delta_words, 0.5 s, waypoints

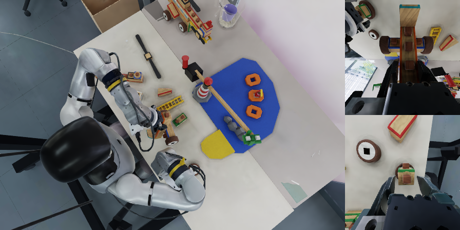R -16 853 -79, 14 97 -21, -81 -1 -59, 47. L -38 720 105, 43 90 -5, -33 21 92, 31. Camera 900, 0 98 19, 100 0 0

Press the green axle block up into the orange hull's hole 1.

R right 2 down 14 near 3 tipaway 0 close 1 L close 31
